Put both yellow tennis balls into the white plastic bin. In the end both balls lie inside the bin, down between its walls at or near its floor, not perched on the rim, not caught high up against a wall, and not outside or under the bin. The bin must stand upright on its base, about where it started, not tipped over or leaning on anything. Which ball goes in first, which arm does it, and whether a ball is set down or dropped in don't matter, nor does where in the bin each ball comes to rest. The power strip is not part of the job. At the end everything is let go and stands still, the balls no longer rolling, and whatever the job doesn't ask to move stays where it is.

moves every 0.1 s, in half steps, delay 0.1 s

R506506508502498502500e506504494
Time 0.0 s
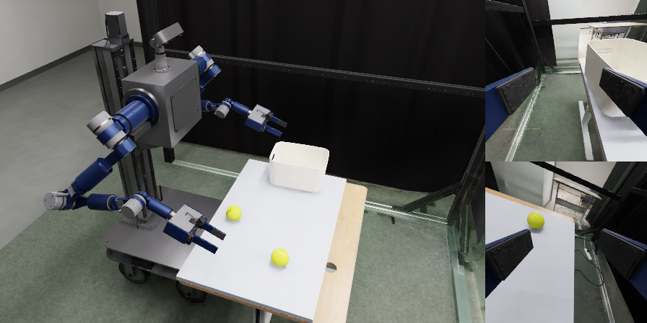C535 R484743475587536466476470408087e348727511 L555739665589533468465504406087e420729715

R526520530510490506500e522512480
R547534560516476510500e544522462
R561544593520464516500e564526447
R563544625522452522500e583526431
R553536646518440526500e595520421
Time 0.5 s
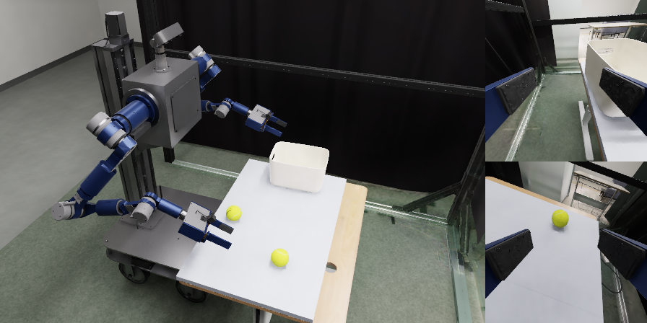C535 R496752495586550495505481402087e360731502 L555739665589533468465504406087e420729715

R529528654514432526500e601508417
R499518646508426526500e599496417
R471510626502426526500e595484421
R453502598500432522500e585476427
R445498568498442520500e569472441
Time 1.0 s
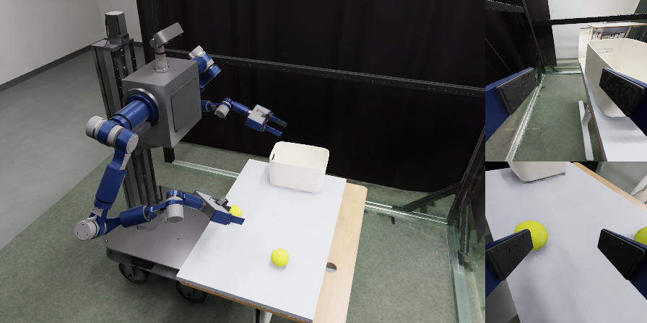C535 R494758531557567547567495426087e382731483 L555739665589533468465504406087e420729715

R450496538496456514500e550476456
R468496518498474508500e528484474
R488500506500492504500e510494490
hold
hold
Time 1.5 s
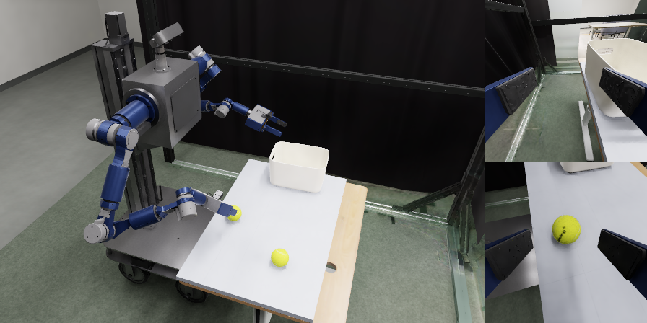C535 R487757537541572557582499442087e391728476 L555739665589533468465504406087e420729715

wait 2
R514518510e508506510
R540562538502502500500e520522538
R549592566e527532558
R533578564500498500500e526526550
R514534532e514510522
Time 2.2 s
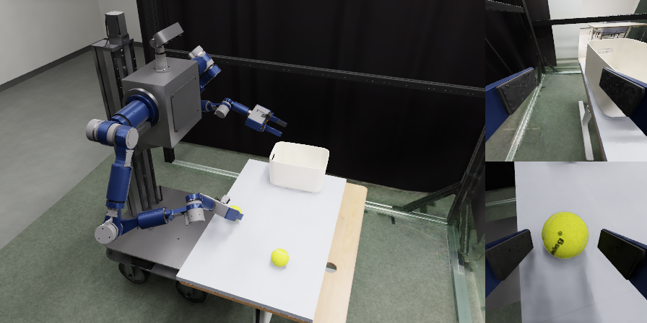C535 R494773547540572557582500442087e394731482 L555739665589533468465504406087e420729715

R502506506
hold
hold
hold
R500500500500500500460
R500500500500500500460
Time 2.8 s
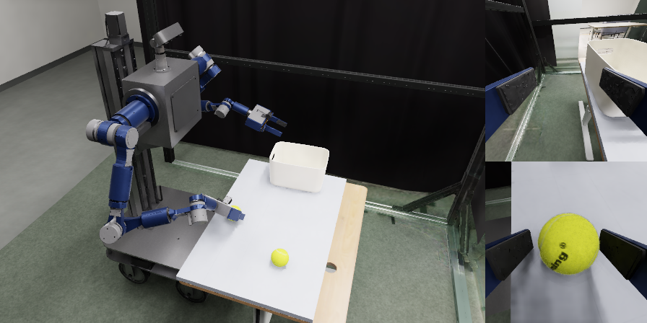C535 R495773548541571557582499443065e396732485 L555739665589533468465504406087e420729715

R500500500500500500460
R500500500500500500460
R500500500500500500460
R500500500500500500460
R500488500
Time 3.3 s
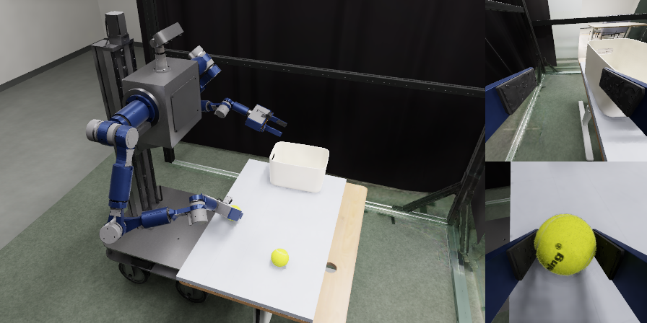C535 R495773548541571557582499442062e396732484 L555739665589533468465504406087e420729715

R500476500
R500472500
R500472498
R500472500
R500472500
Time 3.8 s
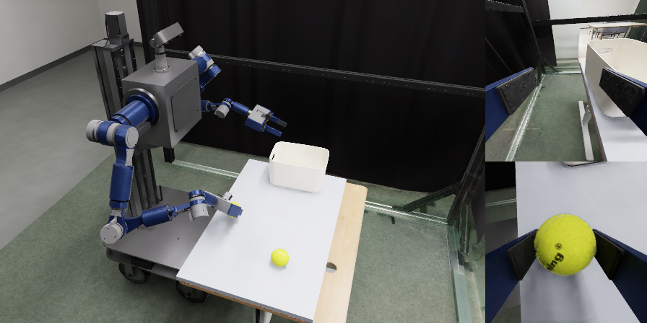C535 R495767548541572557582499442062e398731483 L555739665589533468465504406087e420729715

R500472500
R502478500
R502490500
hold
hold
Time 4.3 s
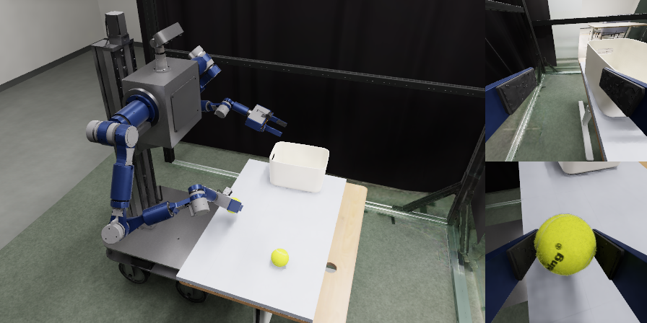C535 R495763548541572557582499442062e401731483 L555739665589533468465504406087e420729715

hold
R512498500500502500490e506502504
R544494500500508498490e526506518
R586488501502516494490e552512536
R624480509504520492490e578510555
R648470523504522494490e601504573
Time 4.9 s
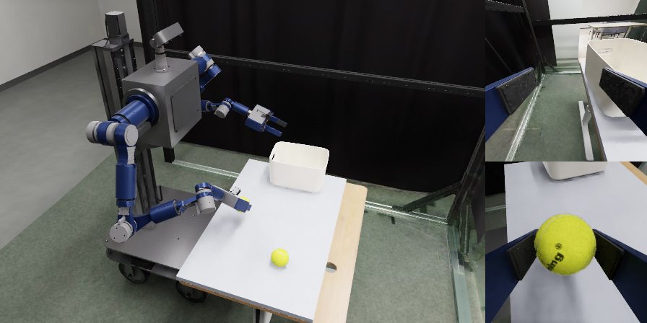C535 R511761548548570553575498434062e411731490 L555739665589533468465504406087e420729715

R660454543504520494490e619492587
R657444561504518494490e625474595
R651426591502512494490e627454605
R635412617500506494490e623434611
R611400637496502492490e611418613
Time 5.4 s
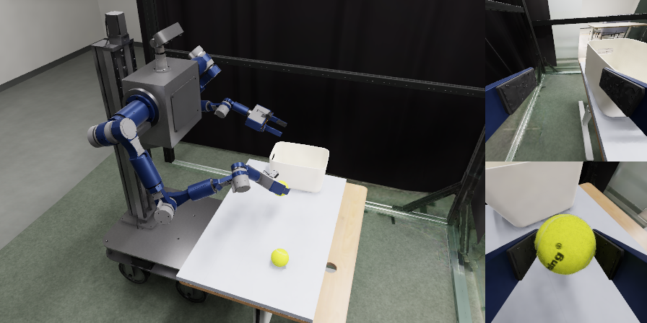C535 R552745567558566547565496424062e441722514 L555739665589533468465504406087e420729715

R583396647492496492490e591408611
R557396649490492492490e573402605
R535404636488492492490e553408592
R515420616486492492490e533420576
R503440586488492492490e519440556
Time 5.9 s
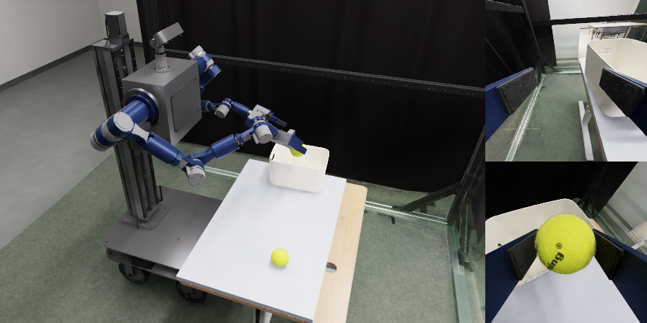C535 R565721602561567543568484428062e459702538 L555739665589533468465504406087e420729715

R500462554494494494490e510464534
R500486520e504486512
hold
hold
hold
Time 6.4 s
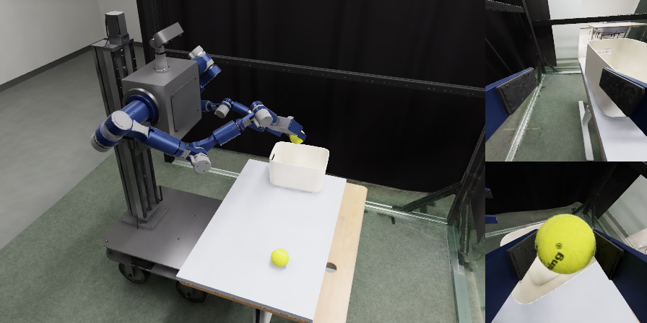C535 R565716609561566543569481431062e461696544 L555739665589533468465504406087e420729715

hold
R508508498498502500490e502496502
R524532494496504498490e502494506
R540560490492504496490e500494510
R546584490488504494490e500492514
R540600494486502494490e498492516
R528602498484498492490e498492516
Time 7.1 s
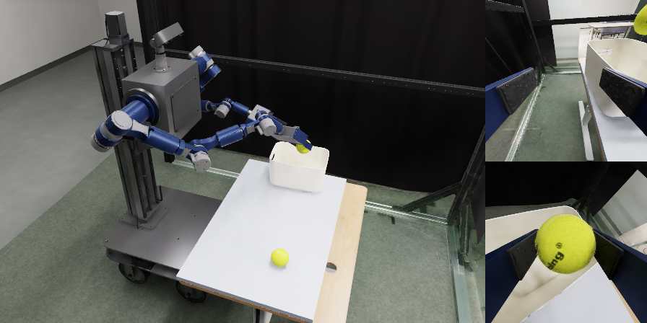C535 R575734606566567535566471430062e461694546 L555739665589533468465504406087e420729715

R514594506486496492490e498494514
R502574510488496494490e498494512
R496546508492496498490e500496508
R498518504e500498502
hold
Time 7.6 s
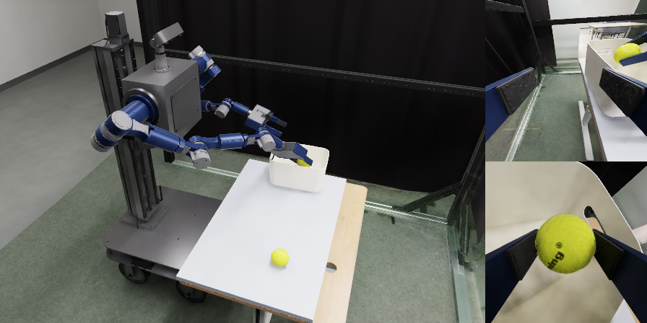C535 R576751608567568531567463435061e461693549 L555739665589533468465504406087e420729715

hold
hold
hold
R500500500500500498526
R500500500500500498526
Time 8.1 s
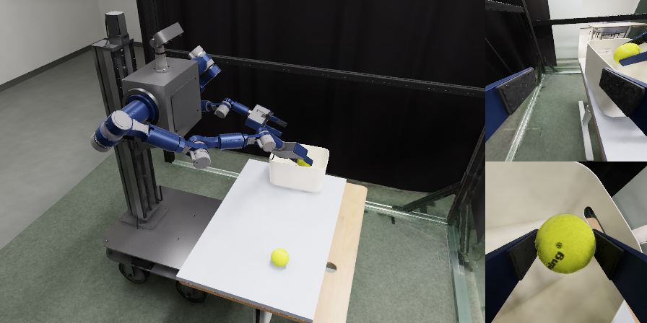C535 R577749608568567531566462436070e461692549 L555739665589533468465504406087e420729715

R500498500500500500516
hold
hold
hold
hold
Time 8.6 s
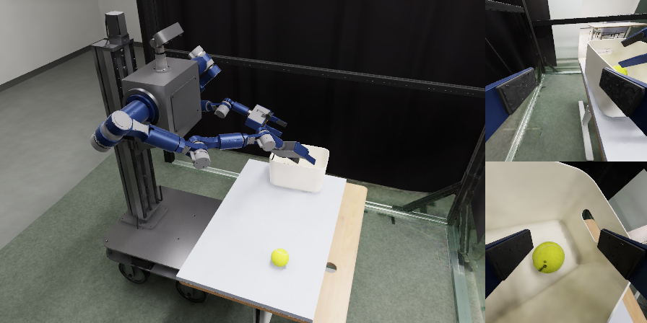C535 R577749608568567531566462435086e461693549 L555739665589533468465504406087e420729715

hold
hold
hold
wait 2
R504486496e502498496
R508444488502502500500e506494490
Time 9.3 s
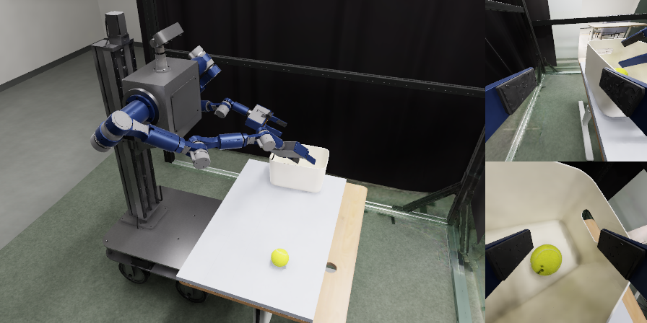C535 R577749608568567531567462436086e461692549 L555739665589533468465504406087e420729715

R508398484e510492484
R496370488e514484480
R478372496e514484480
R468392502498498500500e512486482
R472436502e508490488
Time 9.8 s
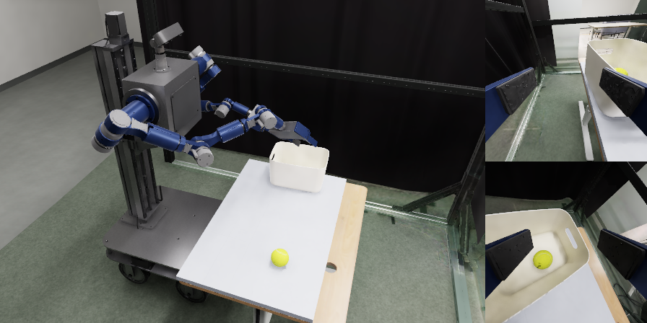C535 R574719606568567531566463435086e463690545 L555739665589533468465504406087e420729715

R488476500e502496494
hold
hold
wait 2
R502510486500500502500e500502494
R502536446502504510500e502516474
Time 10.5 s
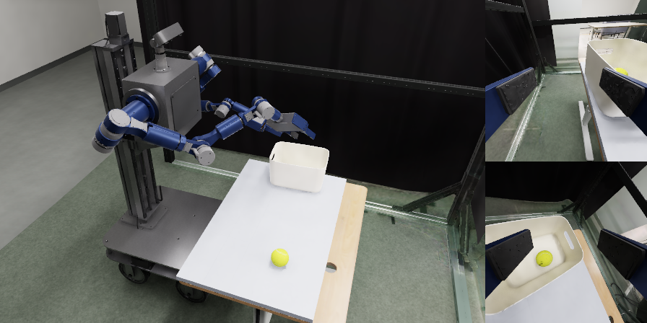C535 R572715605568567531567463435086e464691541 L555739665589533468465504406087e420729715

R501568394506510520500e500532450
R495594344508514526500e495548426
R482606310510516530500e487558408
R464610284512518532500e477562392
R444604263514518528500e461564380
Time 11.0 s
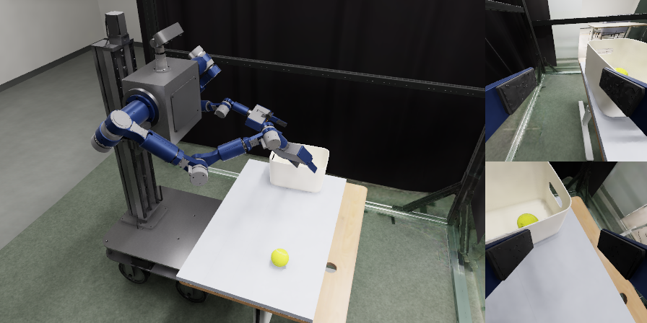C535 R569740563553579530564485425086e460702522 L555739665589533468465504406087e420729715

R424588259512514524500e447562376
R406572257508514520500e437552375
R396548271504512514500e429540381
R392526295502508510500e427528389
R398508323500506508500e431514403
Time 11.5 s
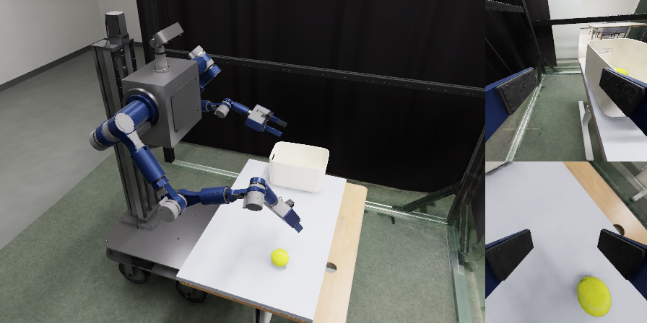C535 R544756502543585530557500418086e446714493 L555739665589533468465504406087e420729715

R409496359498502504500e439506423
R431492399496500502500e453502444
R459494444e470500468
R484496480e488500488
R496500496
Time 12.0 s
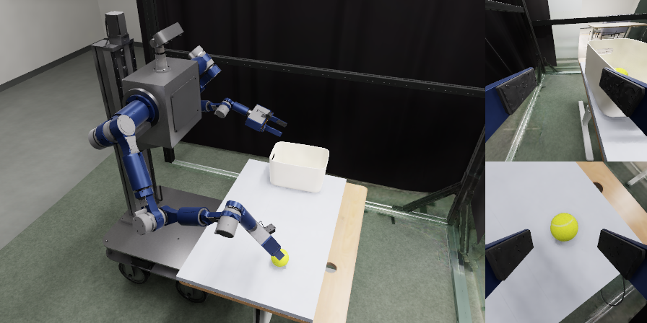C535 R529754479542587528556499417086e435715478 L555739665589533468465504406087e420729715

hold
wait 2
R508510506e500500502
R524536518e504500504
R538566530e506500508
R542582534e508498508
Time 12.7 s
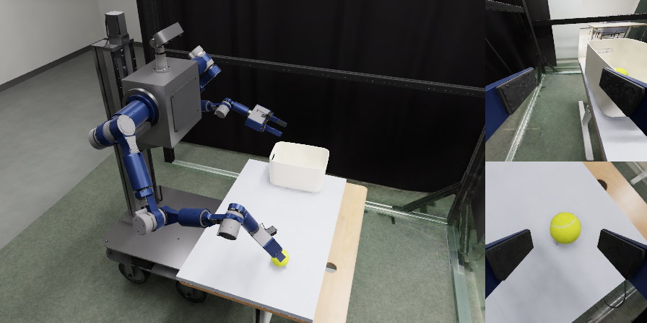C535 R533763483541587528557500418086e435715479 L555739665589533468465504406087e420729715

R532580530e508498508
R516554516e504500506
R506522506e502500502
hold
hold
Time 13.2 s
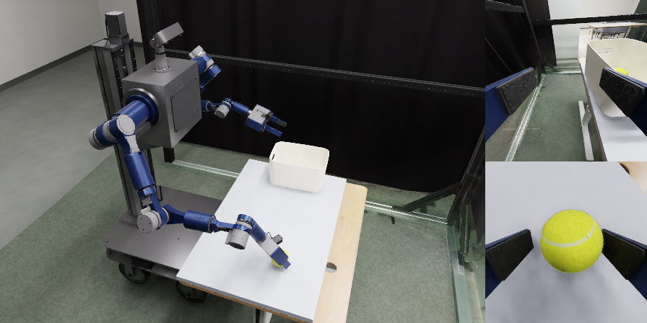C535 R537774487541587528557500418086e436715480 L555739665589533468465504406087e420729715

hold
hold
R500500500500500500460
R500500500500500500460
R500500500500500500460
R500500500500500500460
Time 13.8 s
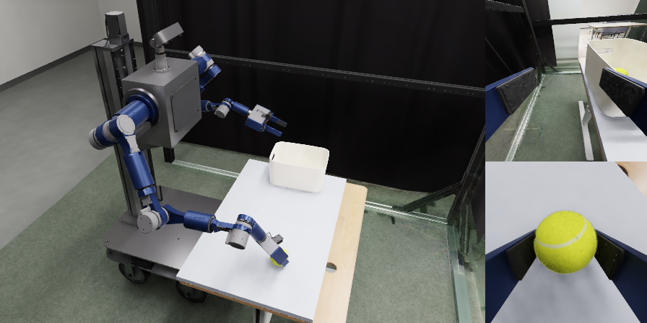C535 R538774487541587528557500418062e436715480 L555739665589533468465504406087e420729715

R500500500500500500460
R500500500500500500460
R500488500
R500476500
R502470500
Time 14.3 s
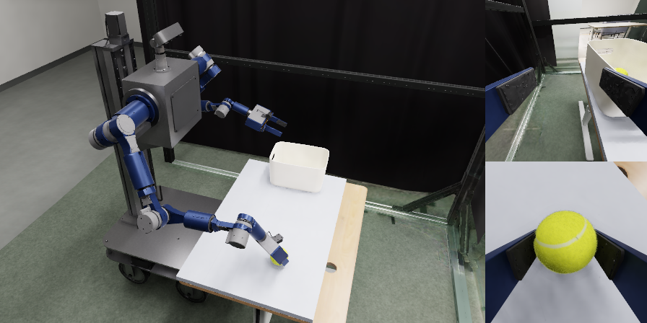C535 R538772487541587528557500418062e436715480 L555739665589533468465504406087e420729715

R502472500
R500472500
R500480500
R500492500
hold
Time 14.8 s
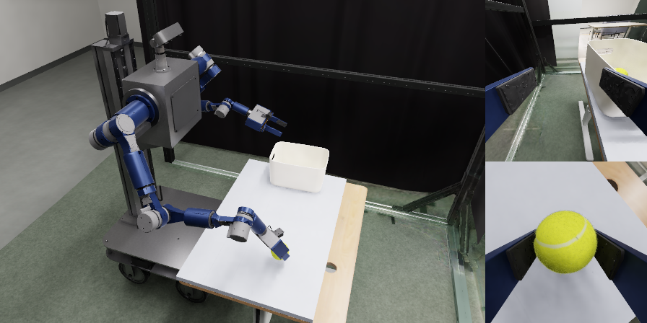C535 R538767487541587528557500418062e438713480 L555739665589533468465504406087e420729715

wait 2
R506498512e506500506
R524494546504500500490e522498522
R543486592508500500490e542494544
R561472637510498500490e559488567
R568458675510494500490e573478587
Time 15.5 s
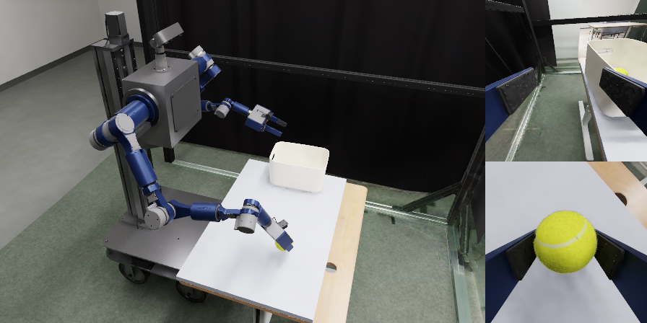C535 R546764505540586532557504418062e445711489 L555739665589533468465504406087e420729715

R570440707510492500490e577466603
R560426725508492500490e573454613
R548406740506490496490e567444623
R528398736502488494490e553436624
R512390732498486492490e543426626
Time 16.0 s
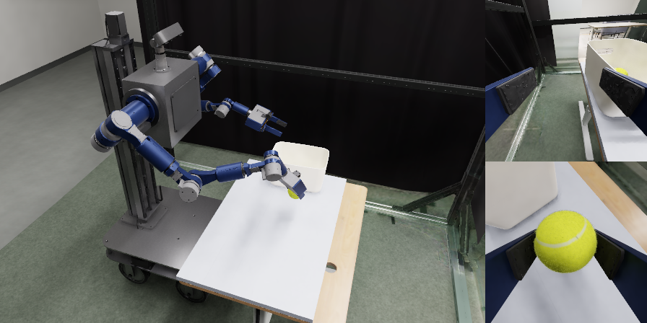C535 R560743564539583541563509423062e462700516 L555739665589533468465504406087e420729715

R494392714496486492490e529426618
R480400690496488490490e515430604
R473416656496490490490e503444586
R473436612496492492490e497456564
R483462564496496494490e498472538
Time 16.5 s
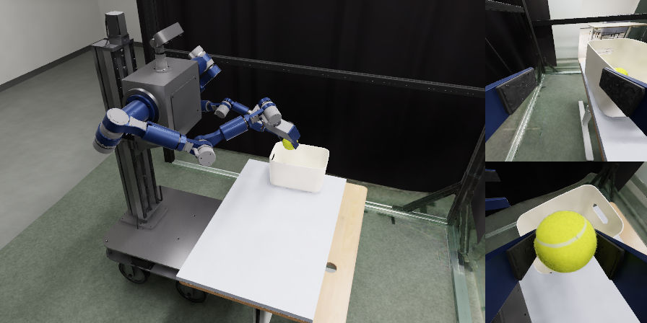C535 R555719609541581542570501429062e467685540 L555739665589533468465504406087e420729715

R494486524e498490514
R500498504
hold
hold
hold
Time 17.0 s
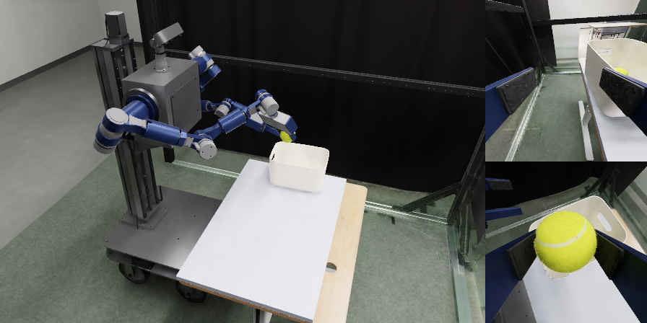C535 R555718612542581541571499429062e466683545 L555739665589533468465504406087e420729715

R508512500e498502502
R524546500502502500490e494508512
R534586502504504500490e490516520
R526616510e486518526
R510628516498500502490e486516528
R494614522498498502490e488510524
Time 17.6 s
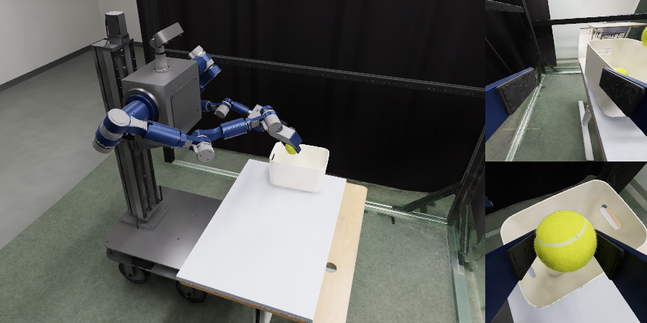C535 R561741613543581541569499428062e464685548 L555739665589533468465504406087e420729715

R488572520500496500490e492510514
R494528510e496506506
R498504502
hold
hold
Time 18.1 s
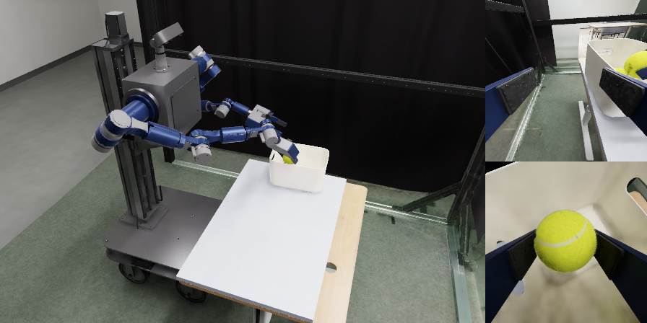C535 R560751615542581541570500429062e463687551 L555739665589533468465504406087e420729715

hold
hold
R500500500500500500526
R500502500500500500526
R500500500500500500516
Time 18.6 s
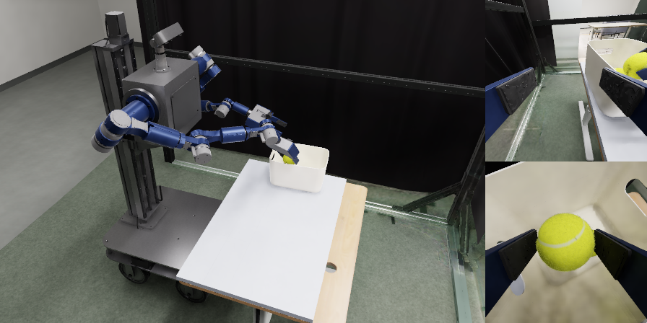C535 R560751615542581541570500429086e463687551 L555739665589533468465504406087e420729715

hold
hold
hold
hold
hold
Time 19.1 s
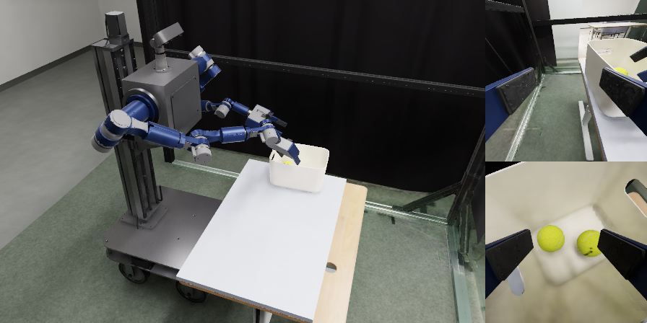C535 R560751615542581541570500429086e463687551 L555739665589533468465504406087e420729715

hold
hold
hold
hold
hold
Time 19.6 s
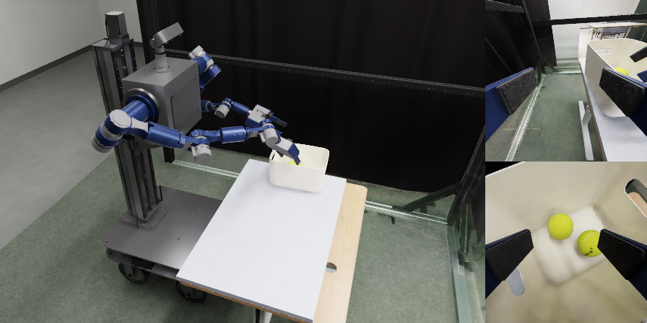C535 R560751615542581541570500429086e463687551 L555739665589533468465504406087e420729715

hold
R500484500e500496502
R498444498e498496506
R494402492e496496512
R488382486e496494514
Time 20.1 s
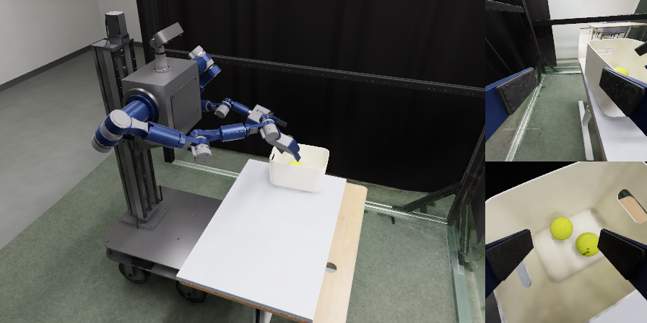C535 R559739615542581541571499429086e462687552 L555739665589533468465504406087e420729715

R480392482e496496512
R482428486e498498508
R492472494e498498504
R498496500
hold
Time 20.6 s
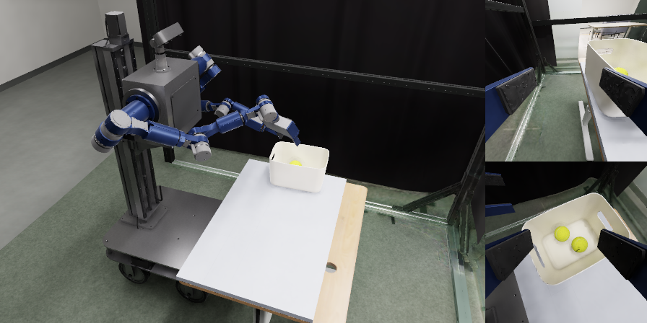C535 R557723612543580541571499429086e462686554 L555739665589533468465504406087e420729715

hold
hold
hold
hold
hold
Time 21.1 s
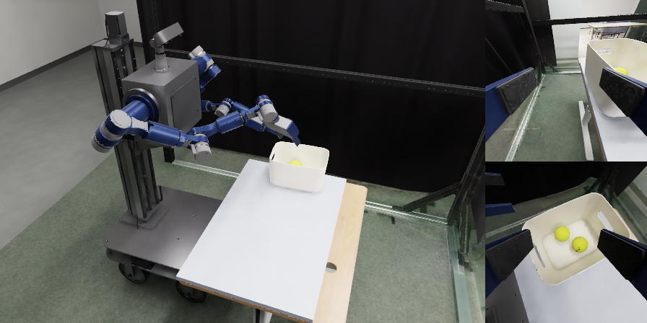C535 R557723612543580541571499429086e462686554 L555739665589533468465504406087e420729715

hold
hold
hold
hold
hold
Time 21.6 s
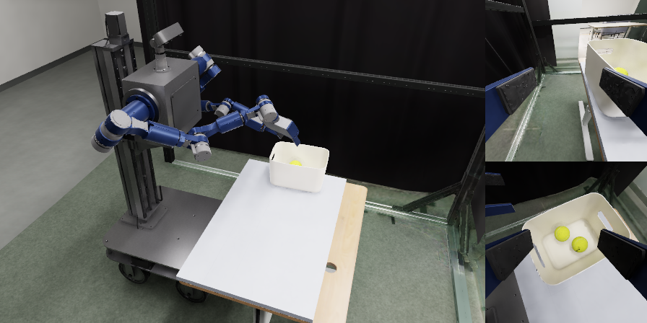C535 R557723612543580541571499429086e462686554 L555739665589533468465504406087e420729715

hold
hold
hold
hold
hold
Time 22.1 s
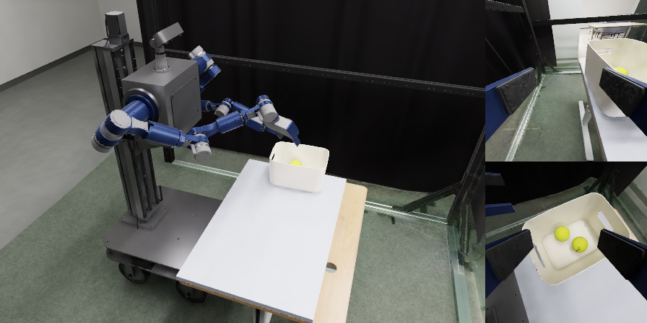C535 R557723612543580541571499429086e462686554 L555739665589533468465504406087e420729715

done
